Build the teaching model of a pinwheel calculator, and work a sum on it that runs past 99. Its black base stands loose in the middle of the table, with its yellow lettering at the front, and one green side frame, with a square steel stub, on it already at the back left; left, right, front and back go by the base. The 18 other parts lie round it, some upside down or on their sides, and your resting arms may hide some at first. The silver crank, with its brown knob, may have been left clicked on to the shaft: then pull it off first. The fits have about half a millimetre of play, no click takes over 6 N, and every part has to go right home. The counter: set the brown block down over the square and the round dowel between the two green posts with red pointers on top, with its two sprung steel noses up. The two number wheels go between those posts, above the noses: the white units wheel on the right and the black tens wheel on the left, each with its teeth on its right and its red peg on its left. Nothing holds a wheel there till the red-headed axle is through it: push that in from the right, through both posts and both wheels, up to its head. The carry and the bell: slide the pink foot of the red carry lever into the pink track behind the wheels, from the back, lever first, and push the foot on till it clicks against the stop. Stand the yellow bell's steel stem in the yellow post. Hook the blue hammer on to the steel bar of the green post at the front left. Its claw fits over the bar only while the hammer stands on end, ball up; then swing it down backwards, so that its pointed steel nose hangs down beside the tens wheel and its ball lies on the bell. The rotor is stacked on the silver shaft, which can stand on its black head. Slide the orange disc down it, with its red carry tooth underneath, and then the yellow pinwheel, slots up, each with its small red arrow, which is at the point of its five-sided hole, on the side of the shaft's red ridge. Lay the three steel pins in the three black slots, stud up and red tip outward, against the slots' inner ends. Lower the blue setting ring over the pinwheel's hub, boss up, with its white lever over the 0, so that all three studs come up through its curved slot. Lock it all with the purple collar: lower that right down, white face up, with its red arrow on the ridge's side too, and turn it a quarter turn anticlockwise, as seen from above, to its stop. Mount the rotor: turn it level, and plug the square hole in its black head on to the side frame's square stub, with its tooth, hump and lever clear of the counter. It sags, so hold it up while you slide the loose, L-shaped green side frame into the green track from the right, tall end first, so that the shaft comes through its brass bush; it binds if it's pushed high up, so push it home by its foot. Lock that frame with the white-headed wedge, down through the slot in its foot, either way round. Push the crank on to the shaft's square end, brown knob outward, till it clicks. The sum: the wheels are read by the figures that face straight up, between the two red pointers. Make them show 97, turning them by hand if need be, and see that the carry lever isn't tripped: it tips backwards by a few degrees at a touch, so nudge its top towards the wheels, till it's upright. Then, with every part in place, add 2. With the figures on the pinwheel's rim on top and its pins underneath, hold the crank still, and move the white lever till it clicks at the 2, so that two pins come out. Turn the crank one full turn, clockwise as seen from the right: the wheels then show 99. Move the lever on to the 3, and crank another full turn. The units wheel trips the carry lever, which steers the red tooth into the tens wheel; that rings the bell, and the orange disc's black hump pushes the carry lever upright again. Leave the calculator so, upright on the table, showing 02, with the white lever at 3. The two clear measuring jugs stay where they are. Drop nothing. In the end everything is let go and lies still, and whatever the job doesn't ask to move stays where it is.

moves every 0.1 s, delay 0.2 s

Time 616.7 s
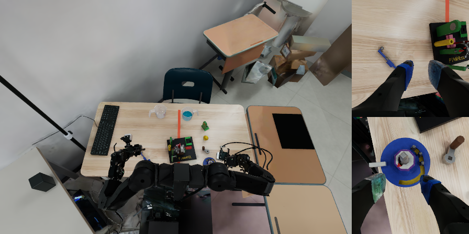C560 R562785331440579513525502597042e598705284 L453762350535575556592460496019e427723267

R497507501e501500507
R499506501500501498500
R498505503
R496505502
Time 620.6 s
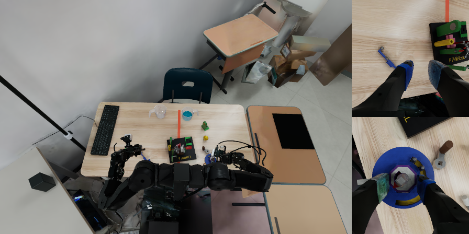C560 R558786339446581522534497594032e598706289 L453762350535575556592460496019e427723267

R500484540510510500490
R500483539510510502490
R502481540510512501490
R504482538509512500490
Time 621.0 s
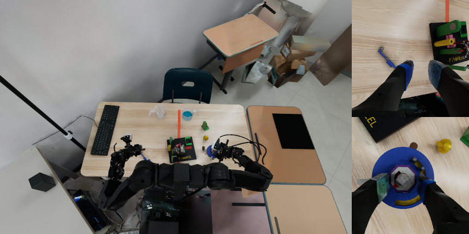C560 R561782353453580537545486588032e597708289 L453762350535575556592460496019e427723267

R506481538509512501490
R506480538509514503490e498507507
R507481533508512502490e498505507
R509481531506513501490
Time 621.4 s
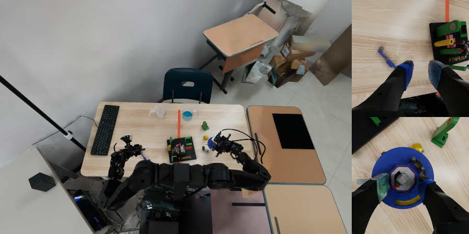C560 R564777365462577551559478578032e596711291 L453762350535575556592460496019e427723267

R510481533506516503490
R506481528507511503490
R507481527506512503490
R511482528504517504490
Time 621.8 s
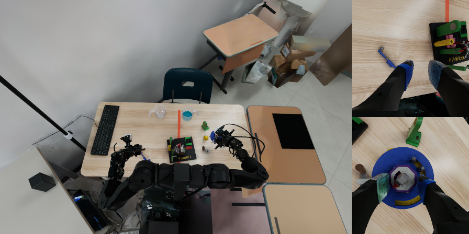C560 R568773375471575560572475565032e596713293 L453762350535575556592460496019e427723267

R513479531506519506490
R513479529505519507490
R511485523503518507490
R510486521502518508490
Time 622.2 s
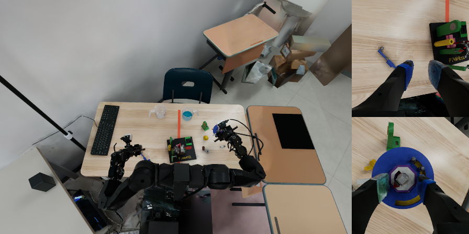C560 R573768384482572568585476548032e594717295 L453762350535575556592460496019e427723267

R509488518501518509490
R508489517501517510490
R506492514500516510490
R504494511499516511490
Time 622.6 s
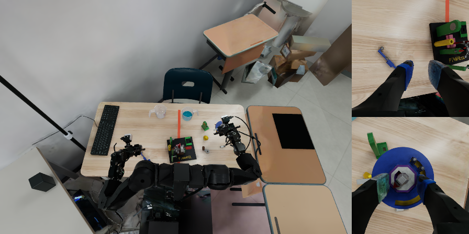C560 R579766390494572569597487521032e591722299 L453762350535575556592460496019e427723267

R501497509498515512490
R499498508498514512490
R496500507498514512490
R495500506497513513490
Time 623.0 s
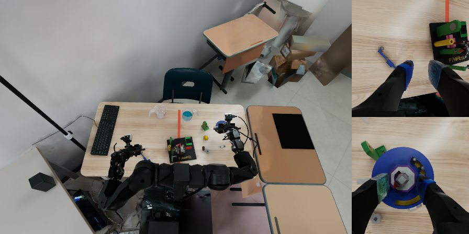C560 R580768391498577564600503500032e588725302 L453762350535575556592460496019e427723267

R491502505496512514490
R490502504496512514490
R486503503496511515490
R485504502496510515490
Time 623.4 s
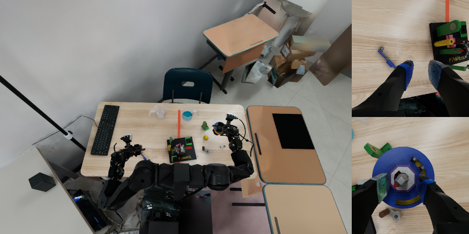C560 R578772390496582557596519480032e585728305 L453762350535575556592460496019e427723267

R483504502496509516490
R481504502495509516490
R478503502495508516490e485512507
R476502502495507517490e483512506
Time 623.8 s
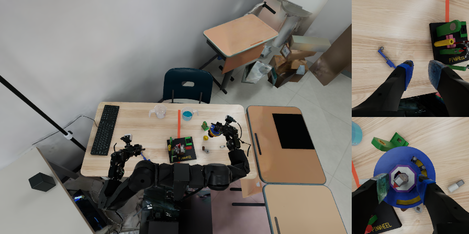C560 R572777388486585550586535464032e582731307 L453762350535575556592460496019e427723267

R474503500495507518490
R474504499494507518490
R472502499494505518490
R470501499494505518490
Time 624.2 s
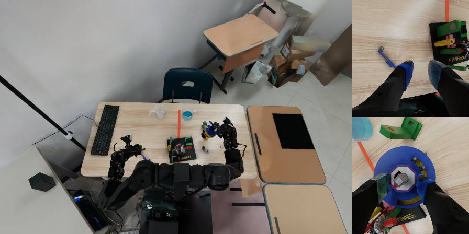C560 R563781387472585544572549451032e576735309 L453762350535575556592460496019e427723267

R469497501495504519490e479511507
R468495501495503520490e476511507
R467495500495504520490
R467494500494503520490
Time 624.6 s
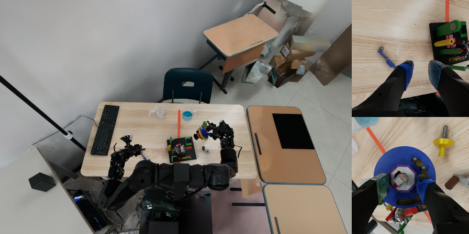C560 R554783385458582538558557441032e571738311 L453762350535575556592460496019e427723267

R467491500494502521490
R467489500495502521490
R479489502498501513490e485504504
R480489502499500512490e485503505
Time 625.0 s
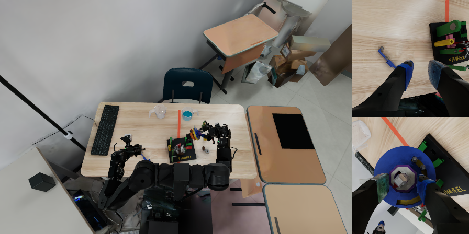C560 R542784383439573532540563433032e565740313 L453762350535575556592460496019e427723267

R479487503498501514490
R476486502498500515490
R484488503500500510490
R487490503500500509490
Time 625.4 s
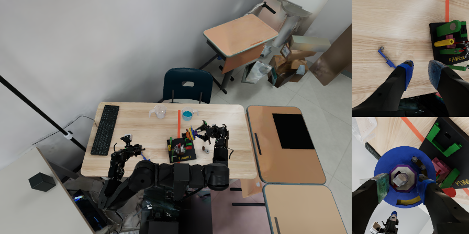C560 R534783382428563529527564428032e560742314 L453762350535575556592460496019e427723267

R486490502500500510490
R484489502500500510490
R485489502500500510490
R487490502500500510490
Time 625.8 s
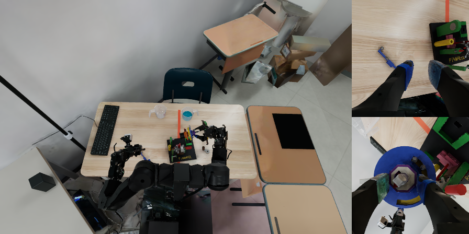C560 R530782382424558528521564426032e558742314 L453762350535575556592460496019e427723267

R487490502500500509490
R487489503501500509490e490501504
R489488503502499507490e491500504
R492489503502499505490
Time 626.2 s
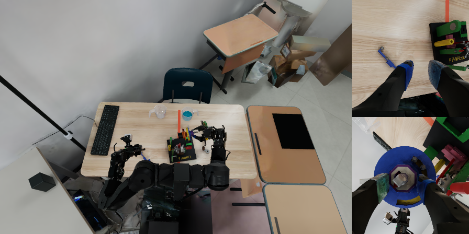C560 R527782381420553528516563424032e557742315 L453762350535575556592460496019e427723267

R494490504502499504490
R495490504502499504490
R495490504502499504490
R495490503503499504490
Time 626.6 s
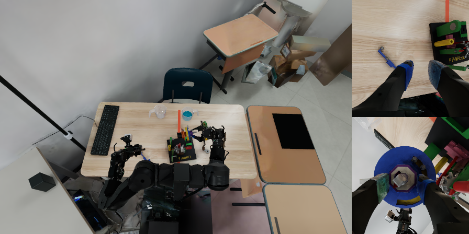C560 R526782381419552527515563424032e555742315 L453762350535575556592460496019e427723267

R496492503502500503490
R497495502
R498497501
R499498501
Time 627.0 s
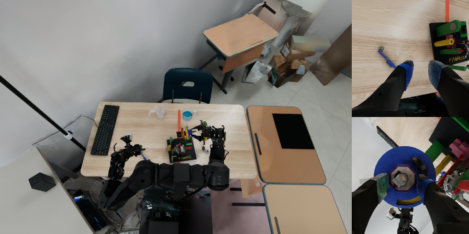C560 R525780382418550528514565425032e555742316 L453762350535575556592460496019e427723267

hold
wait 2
R497507498500500501490
R496513497499500503490
R496516496498501503490
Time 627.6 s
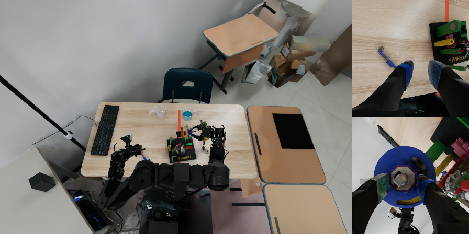C560 R525780382417548528513565425032e555742316 L453762350535575556592460496019e427723267

R498515497
R497510498
R499509498
R500509498
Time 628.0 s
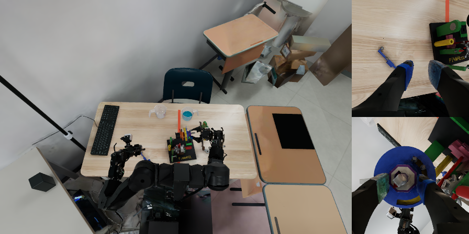C560 R523784381415546528510565424032e554742316 L453762350535575556592460496019e427723267

R501510498
R501509499
R501508499
R501505500
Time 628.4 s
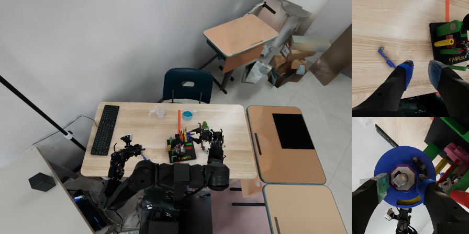C560 R522787380415546527510565424032e554742317 L453762350535575556592460496019e427723267

R501503500
R501502501
R501502501
R501502500
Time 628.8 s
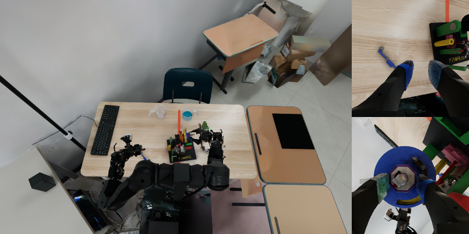C560 R522789380415546527510564424032e554742317 L453762350535575556592460496019e427723267

hold
hold
hold
R500504499499500501490
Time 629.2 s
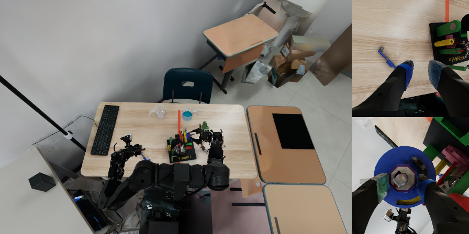C560 R523789380416546528510565424032e554742317 L453762350535575556592460496019e427723267

R500507498
R501507499499500502490
R501507499
R501505500
R502507500499500501490
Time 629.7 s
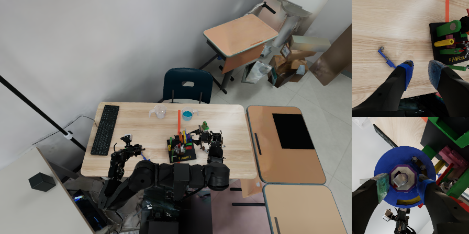C560 R522791379414544527510564424032e554741319 L453762350535575556592460496019e427723267

R503507500
R503507499499501501490
R502508497499501502490
R502508498
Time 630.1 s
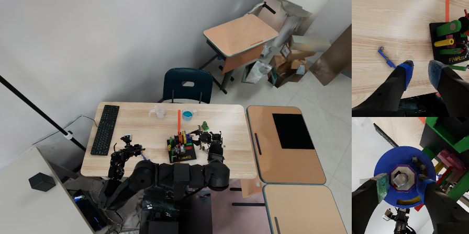C560 R521794379413542527508565424032e554738323 L453762350535575556592460496019e427723267

R503505499
R503503499
R503501500
R503501501
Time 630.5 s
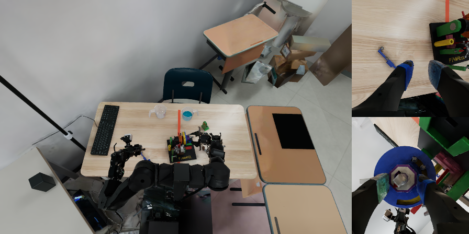C560 R521796378413541528506564424032e555734327 L453762350535575556592460496019e427723267

R503501501
R502501500
hold
hold
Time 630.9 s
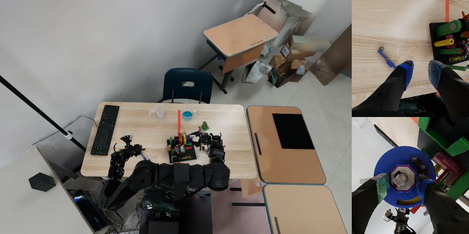C560 R522796378413541528506564424032e556734327 L453762350535575556592460496019e427723267

hold
hold
R500499500
hold
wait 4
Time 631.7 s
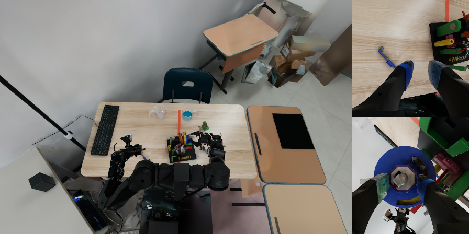C560 R522796378413541528506565424032e556734327 L453762350535575556592460496019e427723267

hold
hold
R500499500
hold
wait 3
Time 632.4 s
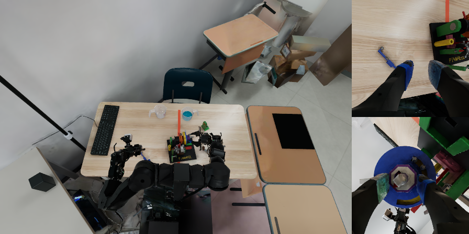C560 R522795378413541527506564424032e556734327 L453762350535575556592460496019e427723267

hold
R499500500
R497500500
R496501499
R497501499
R496501499
R494501498e493511490
R493501499e493510491
R493499499
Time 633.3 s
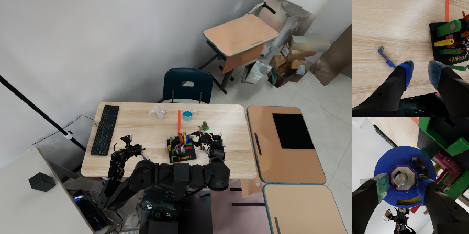C560 R522796378413542527507564424032e555735326 L453762350535575556592460496019e427723267

R493498500
R492499499
R490499499
R489500498
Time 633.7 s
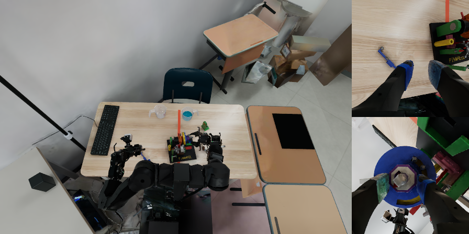C560 R521796378414543527507564424032e554738323 L453762350535575556592460496019e427723267

R488500498
R500500500500500500490
R500500500
hold
